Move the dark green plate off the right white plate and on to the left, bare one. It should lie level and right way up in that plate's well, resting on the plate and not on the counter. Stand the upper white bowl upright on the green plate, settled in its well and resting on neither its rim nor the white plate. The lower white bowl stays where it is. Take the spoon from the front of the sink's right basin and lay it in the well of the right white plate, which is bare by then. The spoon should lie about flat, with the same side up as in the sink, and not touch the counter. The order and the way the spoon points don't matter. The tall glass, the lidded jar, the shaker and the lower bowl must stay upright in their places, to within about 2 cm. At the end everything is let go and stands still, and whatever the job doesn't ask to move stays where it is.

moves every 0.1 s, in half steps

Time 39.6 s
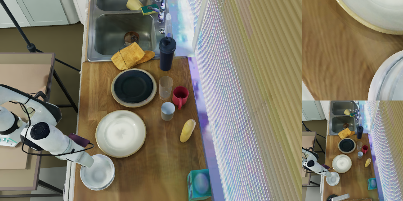C562 R429784318525596488587472459008e321666368

R499496503501500502493
R499496503501500502493
R499496503
R499496503
R499496503
R499496503
R499496503
R499496503
R499496503
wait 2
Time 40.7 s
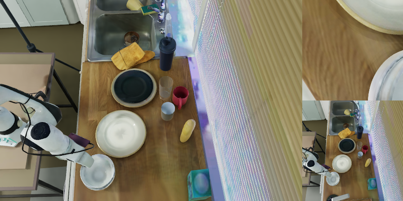C562 R429784318525596488587473459007e321666368

R499484503
R499472503
R499452503
R502436504
R504402505497500495493
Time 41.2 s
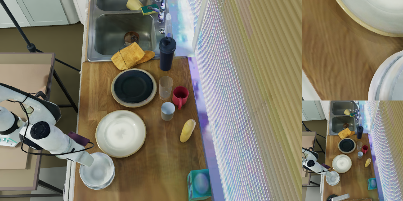C562 R429780320522597490588476459007e318666368

R506374504497500493493
R514364524494502492493
R518364542494504492493
R523402562492506493493
R525440572493508494493
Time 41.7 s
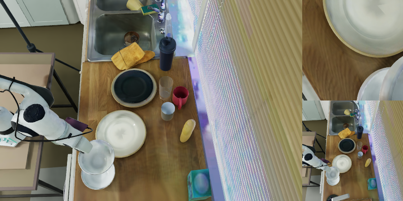C562 R431762328524597492588475459007e307666368

R528472573492508497493
R522488547492506497493
R525494548492506497493
R529496552492506497493
R534498566494508496493
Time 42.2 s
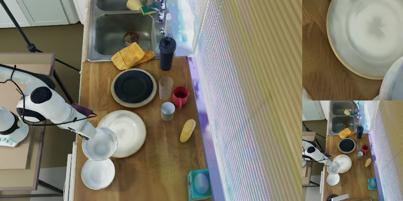C562 R434758344523597490586475456007e306666371

R532498553494506496493
R534500557494506496493
R536504558492506497493
R541504567492508497493
R539504550492506497493
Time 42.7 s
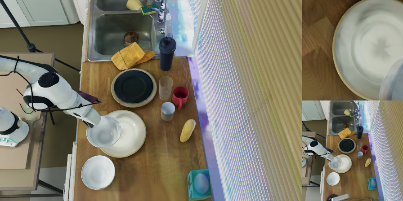C562 R437759358523597490585475453007e308666373

R544502555492506497493
R547500557492506497493
R554498567494506496493
R549498552494504496493
R551498556494506496493
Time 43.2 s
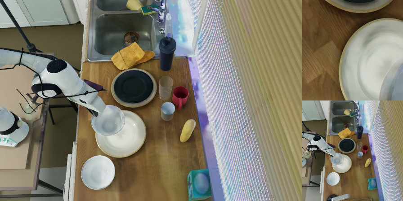C562 R441759372523597489584474452007e312665375

R551500560494506496493
R553500570494508496493
R548500555494506496493
R550502558494504496493
R552502562495506498493
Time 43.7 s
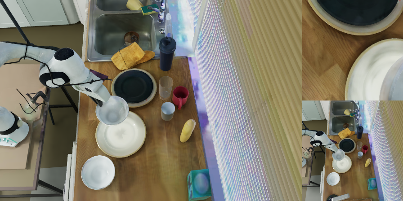C562 R444760384523597488583474450007e316665377

R556502571495506498493
R551502556494506496493
R553504561494504496493
R555504565494506496493
R556504575494506496493
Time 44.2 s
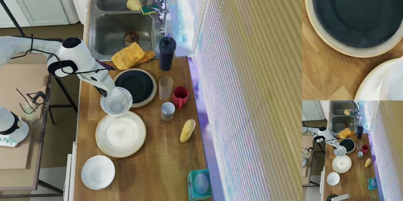C562 R449760399522597487581474448007e323666380

R553504559494506496493
R552506564494504496493
R556506566495506498493
R558506576496506497493
R553506561496506495493
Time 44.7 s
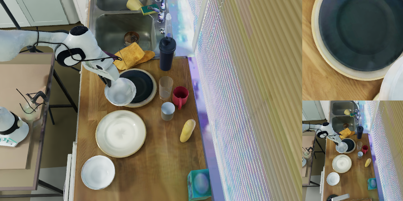C562 R453760413521597486580474446007e330667383

R555508565496504495493
R555508569496506495493
R558508579496506495493
R552506562496506495493
R555514565496506497493
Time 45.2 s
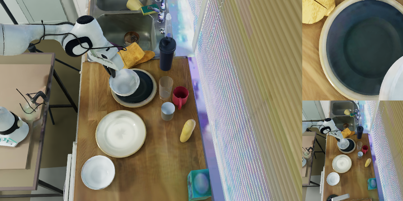C562 R457760426521597485579474444007e338670387

R557522568496506497493
R560528575496506495493
R559550574496504495493
R556568566496504495493
R547560542
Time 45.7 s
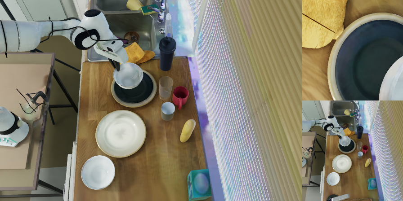C562 R461765439521597484578474443007e346673392

R542564524
R542560513
R538556511499500494493
R536544510501500493493
R533542509501500493493
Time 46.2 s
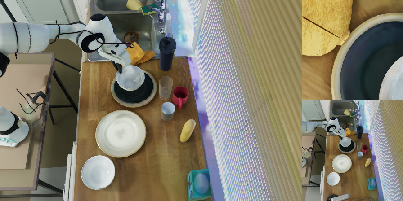C562 R463775442519597483578475442007e352677394

R532538507500500491493
R530532503500500491493
R528532502498500492493
R525532501499500494493
R525530501499500494493
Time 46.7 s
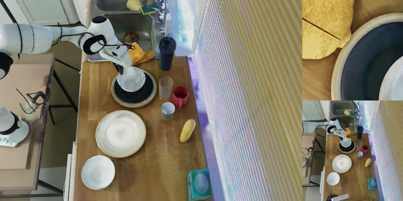C562 R463779443519597483577474442007e354678395

R525532501501500493493
R525532501501500493493
R524532500500500491493
R523526498498500492493
R522522496499500494493
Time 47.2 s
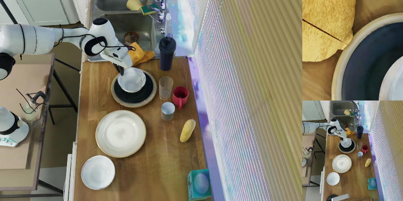C562 R464782443519597483577474442007e356679396

R521518497499500494493
R521516497501500493493
R521514497501500493493
R521514497501500493493
R521514497501500493493
R521514497501500493493
R521514497501500493493
R521514497499500494493
R521514497499500494493
R518514496
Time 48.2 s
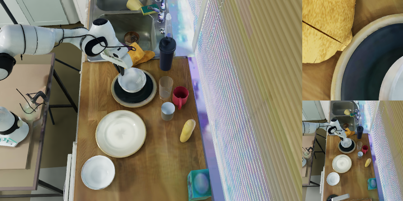C562 R464782443520596483577474442007e356679396

R518514496
R518512496
R513510496
R513508494
R511508495
R511508495
R511508495
R511508495
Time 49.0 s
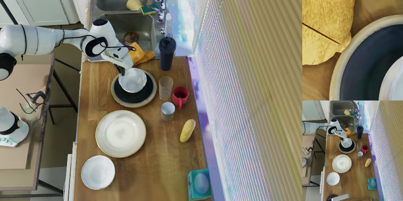C562 R465783443521596483577473442007e356680396

R511508495
R511506495
R507506497
R505506496
R503504496
R503504496
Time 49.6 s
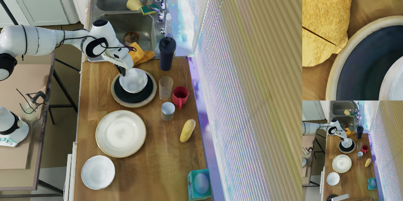C562 R466783443522596483577472442007e357680396

R501504497500500500527
R502504499500500500527
R501506497500502500520
R499506498
R497506499
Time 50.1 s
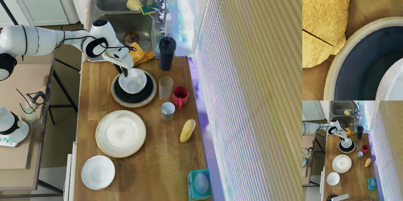C562 R467783443523596483576471442033e357680396

R497506499
R497506499
R496502500
R496498500
R487468506
R481438511
R467416529503500505500
R451404546503500507500
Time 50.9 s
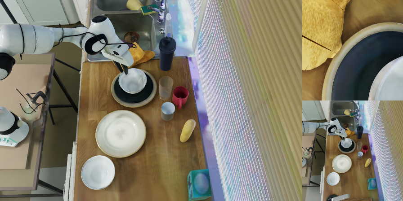C562 R467776445524595483575470442033e355679396

R437426568506500513500
R431454584508498516500
R431480593509498520500
R448496571508500516500
R455502572509500518500
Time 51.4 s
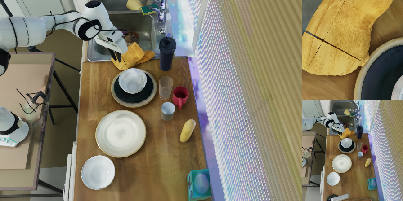C562 R458767457520597486577476441033e352677397

R457506578510502517500
R453508593511502519500
R462508578509500518500
R463510586509500518500
R466510591509500518500
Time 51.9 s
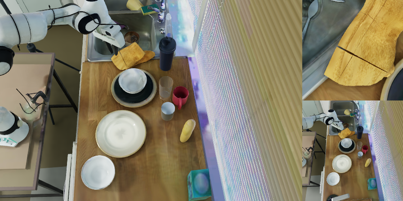C562 R453767470515598491579483441033e353679400

R467512602509502518500
R472512584508500516500
R473514588508500516500
R476516593508500516500
R474516603508500516500
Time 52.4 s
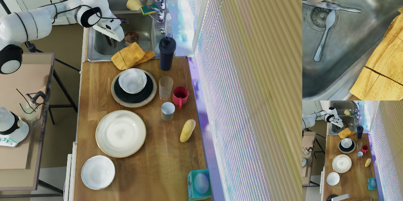C562 R450769484510599494579488440033e357684406

R477514586507500514500
R479516590507500514500
R480518594508502516500
R479518605508502516500
R481516586508500516500
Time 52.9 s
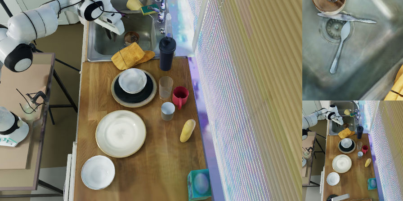C562 R448771498507600497579492439033e362691413

R482526588507500514500
R482532584507500514500
R481534582507500514500
R482530569504500513500
R481530558503500512500
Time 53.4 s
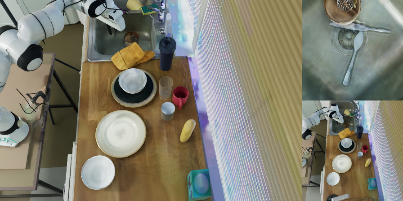C562 R447776510504600499579496439033e366701420

R484528545502500510500
R485526538502500510500
R484524532502500508500
R484520527502498508500
R483520526502498508500
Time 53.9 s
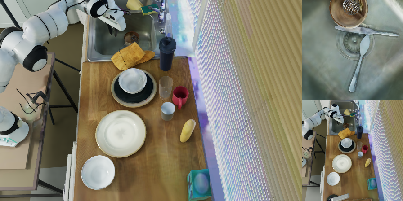C562 R447780515503600499579497439033e367706424

R484518523501498506500
R484518523501500506500
R484516523501500506500
R487512519
R487508515
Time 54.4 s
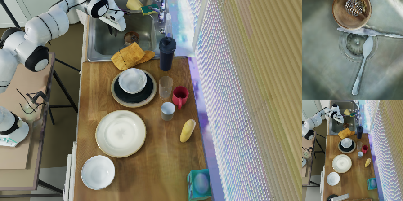C562 R446783517502600500579498439033e368708425

R487506510
R486504509
R486502509
R486502509
R486504509
R486504507
R484506508498498505500
R486504509
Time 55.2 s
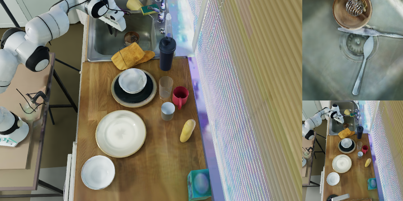C562 R446783517502600500579498439033e368709425

R488504508
R490502507
R491502504
R491502504
R491502504
R491502504
R491502504
R491502504
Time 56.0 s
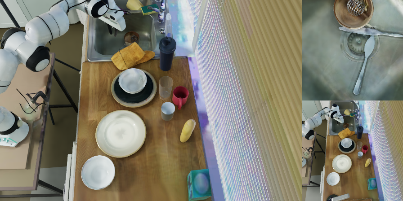C562 R446783518502600499579498439033e368710426

R494502505
R494500505
R497500504
hold
hold
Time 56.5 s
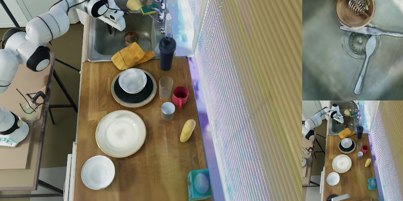C562 R445783518501600499579499439033e368711427

hold
R498530505504510503528
R498560510504520503528
R500580513505526502514
R501598517505530502500
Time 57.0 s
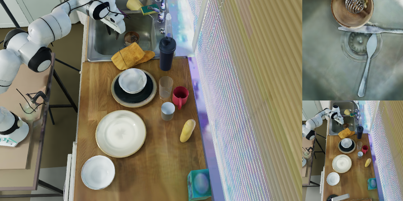C562 R445790519499600500574500433060e369713427

R501602517505532502500
R501596515504532500500
R502594514506532499500
R502592514506530499500
R501582511504526500500
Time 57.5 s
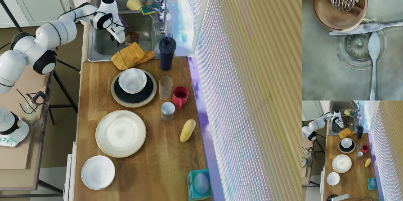C562 R445809522498600502560502420060e371721430

R499584507504516500500
R501586506504510498500
R501572506504506498500
R503574505
R503570505
